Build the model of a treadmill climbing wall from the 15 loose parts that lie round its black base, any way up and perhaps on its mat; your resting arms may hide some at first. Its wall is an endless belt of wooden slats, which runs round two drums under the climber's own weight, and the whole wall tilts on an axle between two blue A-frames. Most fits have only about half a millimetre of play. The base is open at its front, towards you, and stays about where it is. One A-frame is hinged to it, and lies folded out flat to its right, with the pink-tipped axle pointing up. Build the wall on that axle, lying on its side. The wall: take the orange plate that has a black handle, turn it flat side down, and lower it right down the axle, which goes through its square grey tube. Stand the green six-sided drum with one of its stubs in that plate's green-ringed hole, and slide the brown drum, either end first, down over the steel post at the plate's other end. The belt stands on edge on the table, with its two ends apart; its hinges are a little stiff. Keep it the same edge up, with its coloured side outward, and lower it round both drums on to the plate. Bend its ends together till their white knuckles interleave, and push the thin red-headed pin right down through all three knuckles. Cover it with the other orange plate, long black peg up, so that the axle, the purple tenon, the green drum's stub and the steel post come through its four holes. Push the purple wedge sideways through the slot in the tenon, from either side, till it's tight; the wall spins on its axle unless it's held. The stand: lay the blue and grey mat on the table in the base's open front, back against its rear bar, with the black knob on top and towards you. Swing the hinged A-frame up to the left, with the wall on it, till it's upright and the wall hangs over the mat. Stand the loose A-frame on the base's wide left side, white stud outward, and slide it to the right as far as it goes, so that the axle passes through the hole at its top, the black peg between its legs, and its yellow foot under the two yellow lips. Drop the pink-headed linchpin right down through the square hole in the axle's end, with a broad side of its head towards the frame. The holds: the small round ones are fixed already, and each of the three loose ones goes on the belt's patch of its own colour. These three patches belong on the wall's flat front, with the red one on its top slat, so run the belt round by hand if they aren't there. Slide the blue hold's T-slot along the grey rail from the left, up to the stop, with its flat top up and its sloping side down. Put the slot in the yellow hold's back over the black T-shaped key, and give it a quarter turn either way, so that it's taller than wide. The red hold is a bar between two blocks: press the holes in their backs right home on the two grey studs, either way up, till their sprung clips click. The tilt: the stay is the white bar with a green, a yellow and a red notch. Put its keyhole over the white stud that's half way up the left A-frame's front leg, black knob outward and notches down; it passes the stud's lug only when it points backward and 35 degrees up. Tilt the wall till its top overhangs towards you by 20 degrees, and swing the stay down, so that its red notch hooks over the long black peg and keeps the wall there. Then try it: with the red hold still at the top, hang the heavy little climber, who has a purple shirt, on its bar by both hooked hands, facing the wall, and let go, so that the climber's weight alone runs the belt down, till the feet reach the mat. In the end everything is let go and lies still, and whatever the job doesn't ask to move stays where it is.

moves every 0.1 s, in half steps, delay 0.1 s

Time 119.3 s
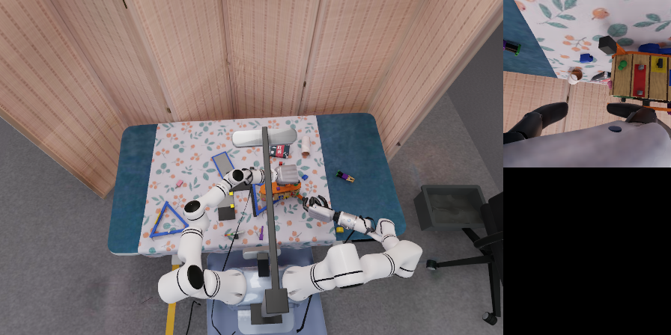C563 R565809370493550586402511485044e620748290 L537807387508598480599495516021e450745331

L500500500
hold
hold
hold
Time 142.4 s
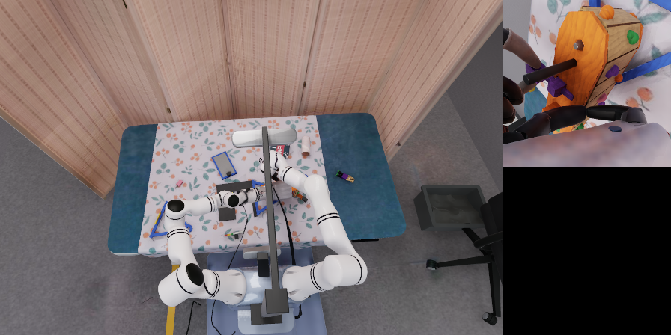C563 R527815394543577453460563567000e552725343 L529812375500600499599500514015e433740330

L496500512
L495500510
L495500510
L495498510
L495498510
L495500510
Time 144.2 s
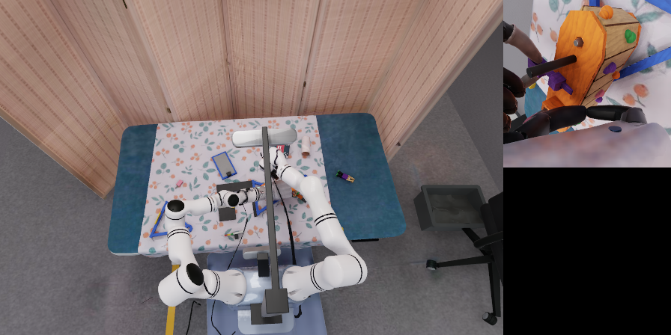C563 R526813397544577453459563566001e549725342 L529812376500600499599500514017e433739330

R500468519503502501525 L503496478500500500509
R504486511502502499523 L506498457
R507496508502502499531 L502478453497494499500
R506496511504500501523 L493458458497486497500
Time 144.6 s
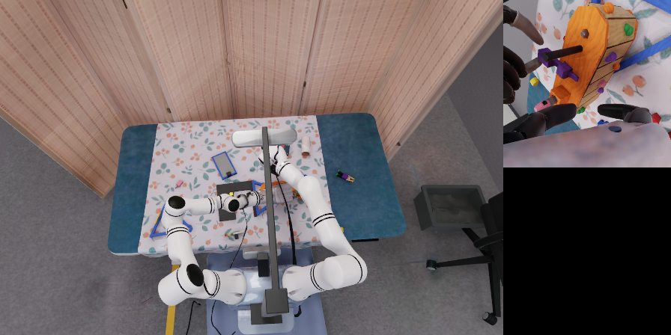C563 R526808399543577453459563566028e548723342 L529811370501600498599500515025e434733332

R529486528516502509512 L481456488497476497506
R555474546525502517505 L469466509494468496506
R557476541520498510500 L476478515497476497500
R555478529521500512500 L476484511496478495507
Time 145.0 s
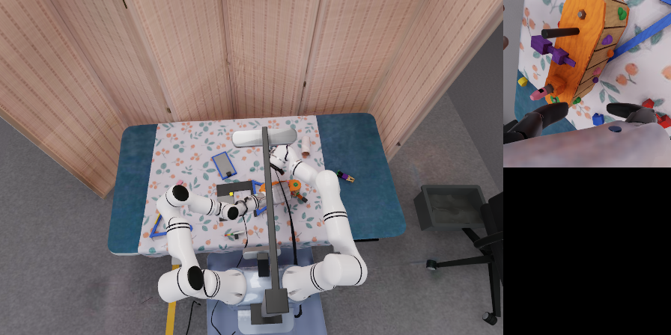C563 R531806404535585460456553573043e563719344 L526803367504600496595497532028e437718335

R559476523526502518500 L471482508494472494507
R563478522520500510500 L476488509494478496505
R560480506519500510500 L476490511497478497505
R559478494523502517500e611498460 L470488511494472496505
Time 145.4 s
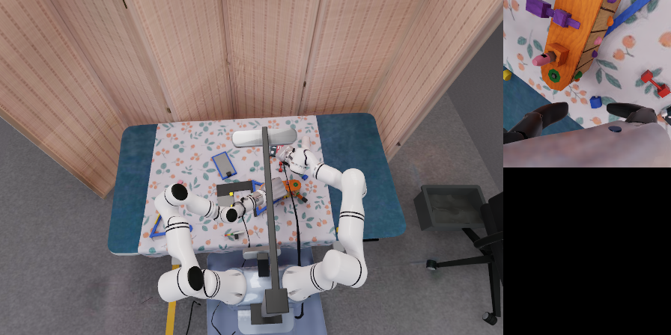C563 R540803406524593471452537580043e582715342 L521800370509599494588495547032e437715335

R568480493521500512500e599506456 L474490509495476498500
R557480482519500510500 L474490509497478497500
R552478469520500514500 L474488509496478495500
R563478463520500514500 L469488513496474495500
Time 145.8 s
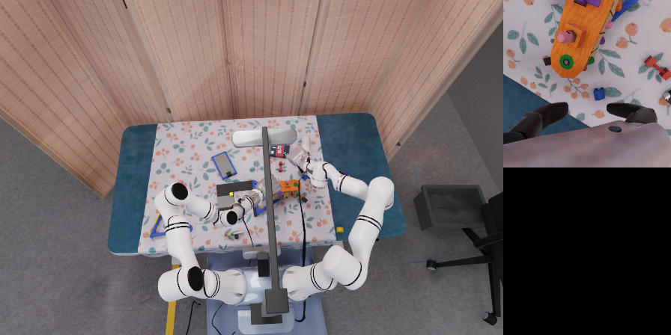C563 R551799402513598484451520585043e601716332 L515798372513599493578495562033e437713335

R562480459519502512500 L465492515496474495500
R556480455519502512500 L467492514496476495500
R553482451519502512500e569546389 L465492515497476497500e502490499
R534488471513502508500e541534424 L477496508497484497500e504490501
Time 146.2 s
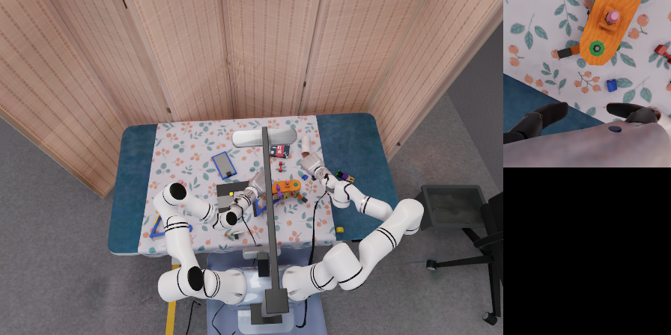C563 R563796393503600497451504587043e618721316 L508795375517598493566494575033e436713335

R511496490 L467496516497480497500
R501494502 L449494524495468493500
R501496504 L439494537495462491500
R503498503 L439498537494466489500
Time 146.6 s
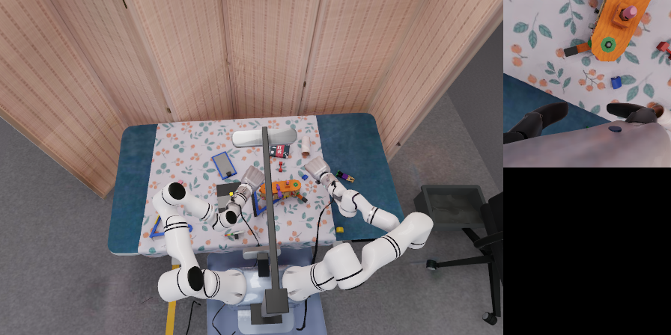C563 R565795390500600500451500587043e622725307 L500794380522597495550493586033e436712335

R503498503 L461498527497478492500
R503498503 L461504527497478491500
R503498503 L455508535496472482500
L461508527496480489500
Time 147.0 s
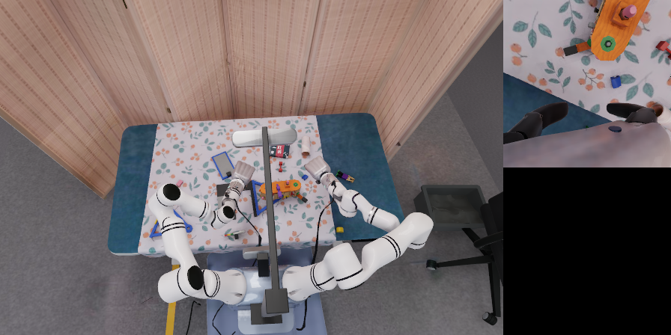C563 R565795390500600501451499587043e622725307 L490794387531595498532492594033e432713334

L465512527497482486500
L460514536496474478500
L446522540496470476500
L458526536496472476500
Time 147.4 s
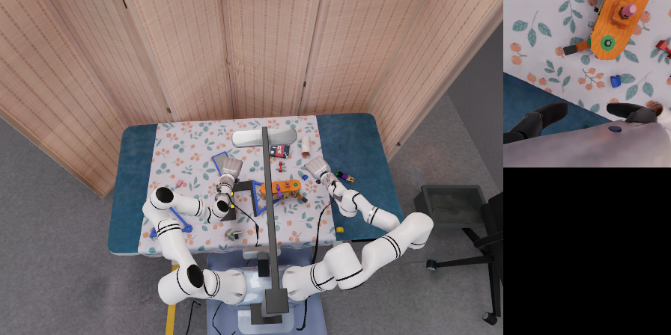C563 R566794390500600501451499587043e622725307 L481796394542591503513491599033e426717331

L461530533497472473500
L465532532499472473500
L464536530499474473500
L467538527499474473500
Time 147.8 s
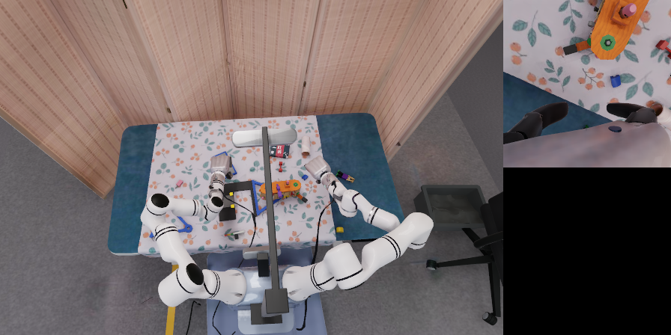C563 R566794390500600501451499587043e622725307 L472801402557581513491491599033e422725329

L466544525499474473500
L470548523499474473500
L471556521499476473500
L478560516498480475500
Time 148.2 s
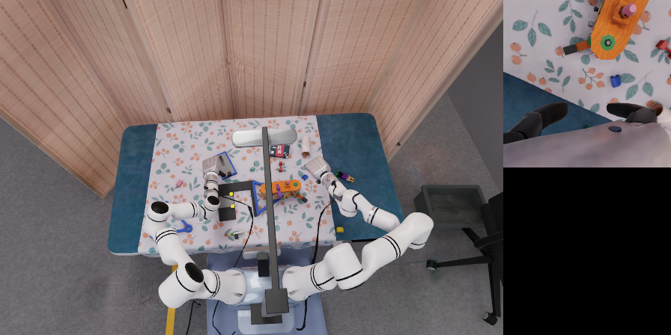C563 R566794390500600501451499587043e622725307 L464810408568568526470495595033e420735326

L484550510498486484500
L496542506499492490500
L501540502500496494500
L502538499500496494500
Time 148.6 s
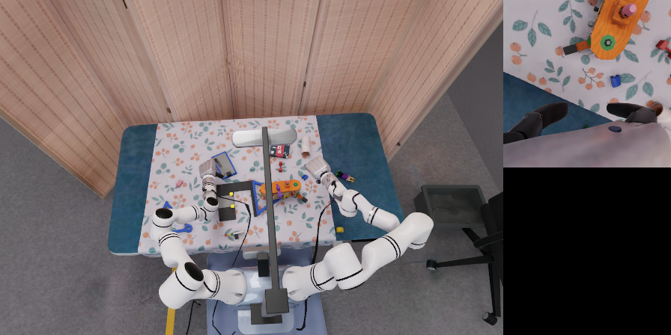C563 R566794390500600501451499587043e622725307 L460819411572561533460498592033e422744323

L502532499
L502526499499498496500
L501522497
L501520497
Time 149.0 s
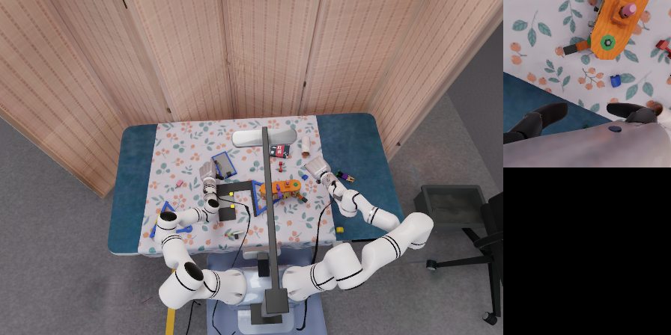C563 R566794390500600501451499587043e622725307 L460825412573559535458499591033e425748322

L502518499499498496500
L502518499
L504518499
L503512497
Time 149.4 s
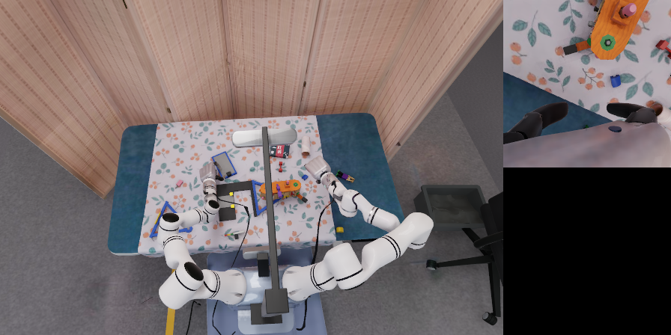C563 R566794390500600501451499587043e622725307 L459828412573558536456500590034e426750321

L505506496
L503504497
L503504497
L503504497
L503504497
L504504499
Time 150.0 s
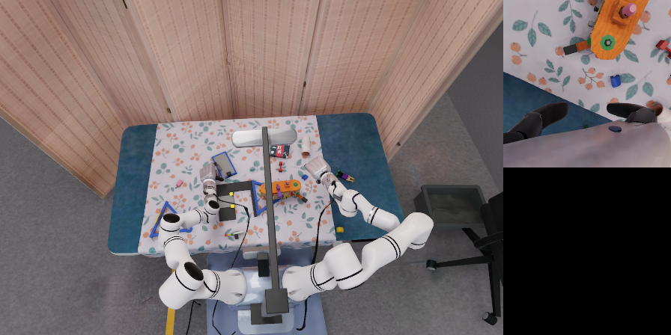C563 R566794390500600501451499587043e622725307 L459829412573558535457500590034e426751321

hold
hold
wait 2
L515510507
L528522513499498498500
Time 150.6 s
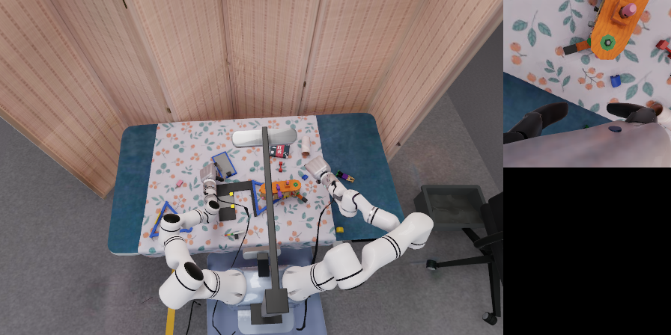C563 R566794390500600501451499587043e622725307 L459830412573558535456500590034e428752321

L539524514
L534522513
L522514509500500500484
L513508506500500500484
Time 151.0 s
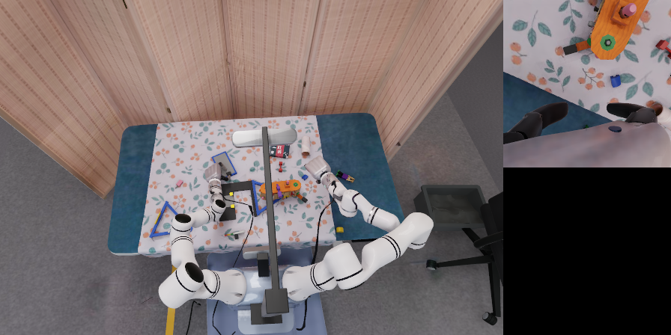C563 R566794390500600501451499587043e622725307 L465834415574558536456501590033e436755322

L505502502502500499474
L503498501502500499481
L500500500500500500488
L498500501500500500488
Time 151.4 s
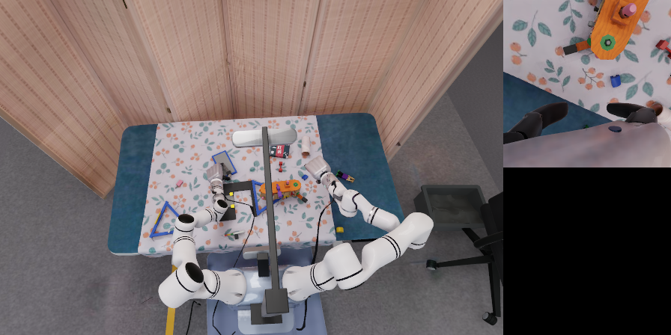C563 R566794390500600501451499587043e622725307 L467835415574557536456501590017e437756322

L498500501500500500488
L498482501
L498464501
L495454504
L491454505
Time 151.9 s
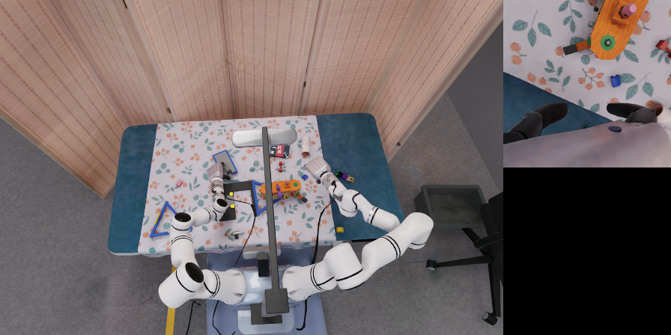C563 R566794390500600501451499587044e622725307 L467831415574557535457501590017e435753323

L493472505e487476511
L495490504e499486509
hold
hold
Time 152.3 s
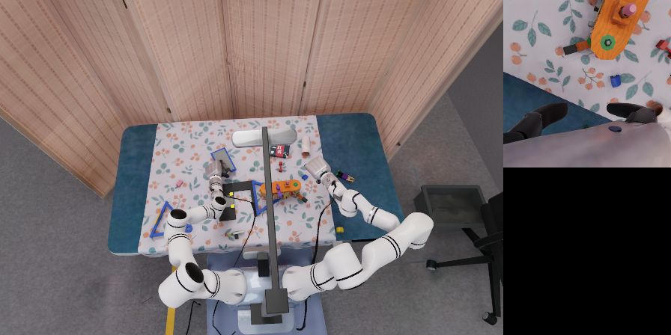C563 R566794390500600501451499587044e622725307 L466827415574557536456501590017e432750325

L499496503
L499496503
hold
hold
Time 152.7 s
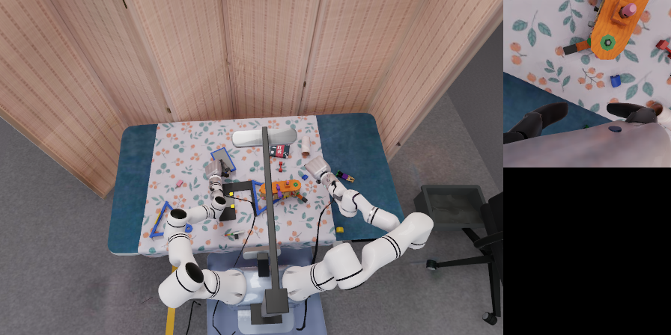C563 R566794390500600501451499587044e622725307 L466826415574557536456501590017e431748324

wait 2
L481474490500510500490
L460450478500522500490
L448464461501518504490
L460490440501514502490
L476504428498514501490
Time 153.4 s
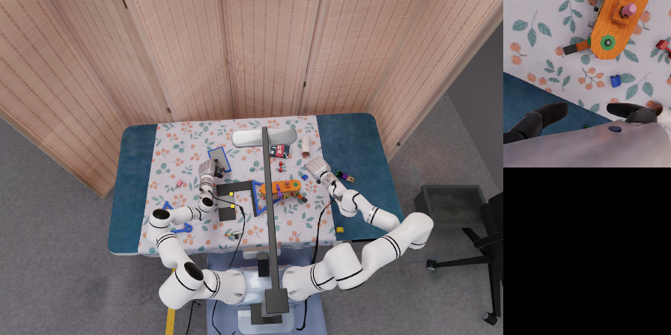C563 R566794390500600501451499587044e622725307 L461819409578557527467500594017e418742321

L477502459499508503490
L483504459501506502490
L489506440502510499490
L485514427500510500490
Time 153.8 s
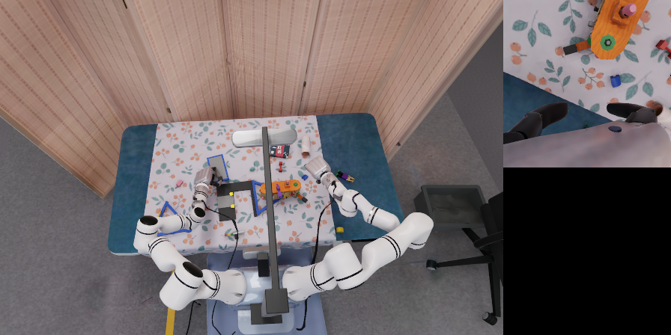C563 R566794390500600501451499587044e622725307 L458820398579557521474501597017e410741315

L485508457501506502490
L495508455500506500490
L500508441500510500490
L501514425498510501490
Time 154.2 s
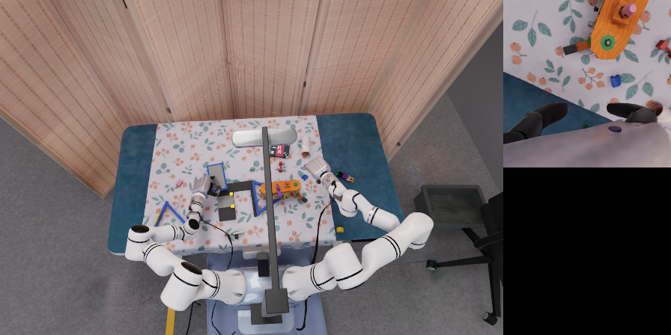C563 R566794390500600501451499587044e622725307 L457821386581557516480500598017e404742308

L497508456501506502490
L509508459500504500490
L521510446500506500490
L528516430498506501490
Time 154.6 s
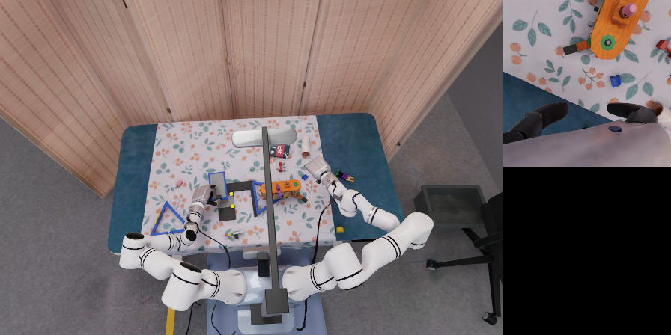C563 R566794390500600501451499587044e622725307 L458823376581557512485500599017e401743302

L517510458
L529508468
L547508464
L564512452
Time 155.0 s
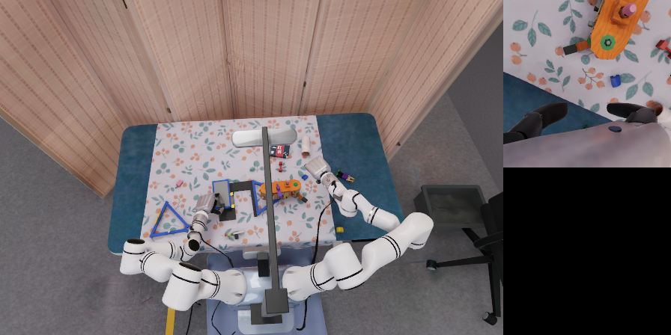C563 R566794390500600501451499587044e622725307 L464825366581558510487500599017e401747298

L535508473
L541504485
L552504490
L563502486
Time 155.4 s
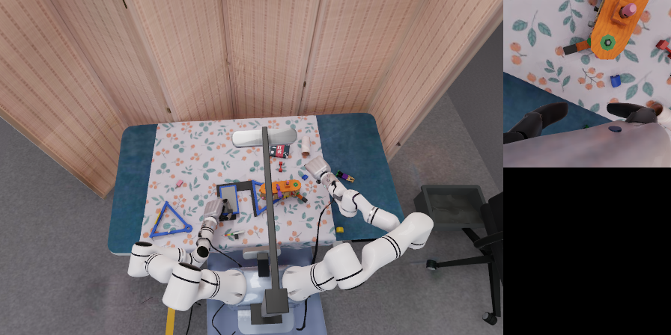C563 R566794390500600501451499587044e622725307 L473827361580558510487501599017e406754298

L547502490
L528502494
L523506498
L522510501
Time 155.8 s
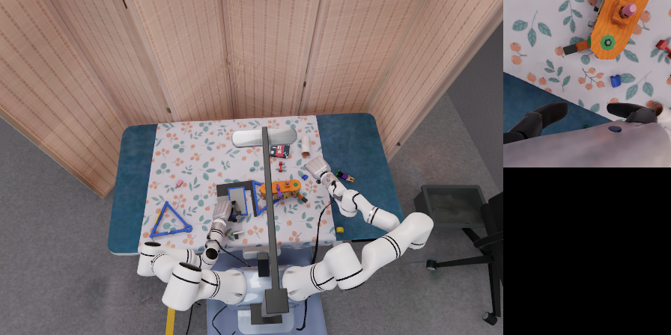C563 R566794390500600501451499587044e622725307 L481828359581558510487501599017e411759299

L525508499
L519506500
L515506501
L513506502
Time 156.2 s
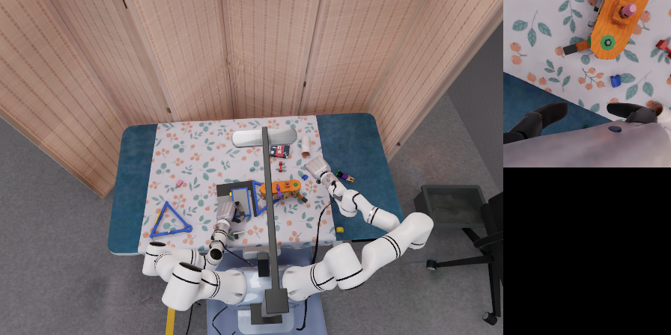C563 R566794390500600501451499587044e622725307 L485829359581558510487501599017e414762299

L515506501
L515506501
L511502500
L504500501
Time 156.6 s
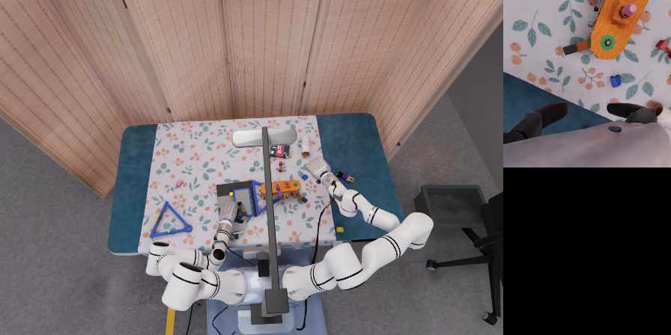C563 R566794390500600501451499587044e622725307 L487831359581558510487501599017e416763300

hold
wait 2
L501504496501500497490
L499508492
L500508489
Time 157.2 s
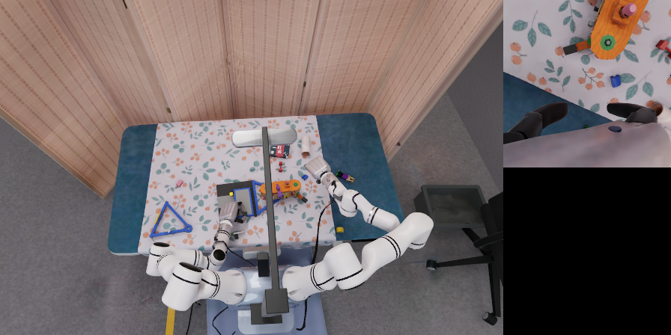C563 R566794390500600501451499587044e622725307 L487831359581557511487500599017e417764299

L502508493499498498490
L501510496
L499512498
L502510499
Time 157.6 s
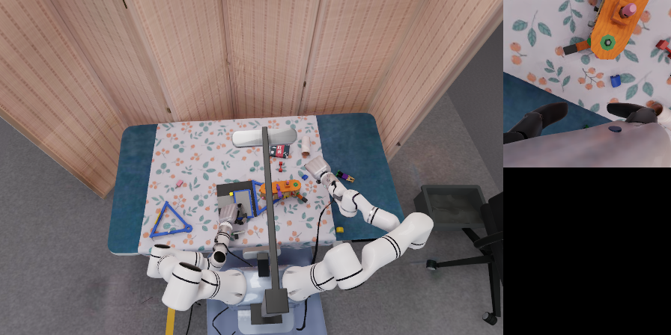C563 R566794390500600501451499587044e622725307 L487833358582556511486501599017e417765298

L502508499
L501508502
L499504504e503494514
L500502506e503494516
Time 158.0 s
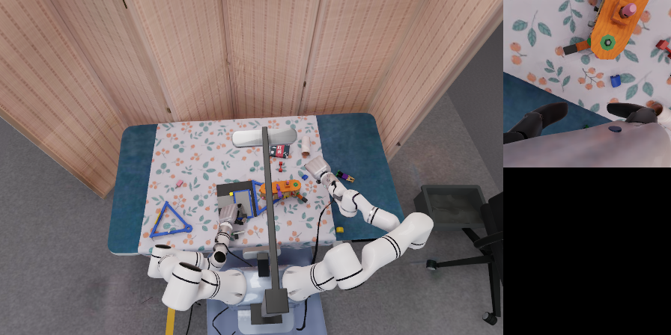C563 R566794390500600501451499587044e622725307 L487834358582556511486501599017e418765298

L499502504
hold
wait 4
L498500501500500500514
L498500501500500500506
